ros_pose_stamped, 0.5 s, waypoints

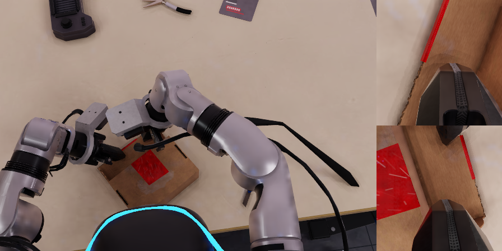R 326 26 73, -12 36 -92, 96 27 -2, 0. L 316 87 22, 0 -62 -79, -48 -69 54, 0. Camera 31 -32 791, 40 -3 -92, -11 -99 -1
right_pose: {position: {x: 0.3261, y: 0.0261, z: 0.0733}, orientation: {x: -0.595, y: -0.779, z: -0.109, w: 0.162}}
right_gripper: {position: 0.0000}
left_pose: {position: {x: 0.3157, y: 0.0865, z: 0.0222}, orientation: {x: 0.917, y: -0.231, z: 0.082, w: 0.315}}
left_gripper: {position: 0.0000}

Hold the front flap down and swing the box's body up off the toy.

right_pose: {position: {x: 0.3215, y: 0.0216, z: 0.0465}, orientation: {x: -0.589, y: -0.786, z: -0.112, w: 0.153}}
left_pose: {position: {x: 0.3105, y: 0.0927, z: 0.0022}, orientation: {x: 0.917, y: -0.231, z: 0.082, w: 0.314}}
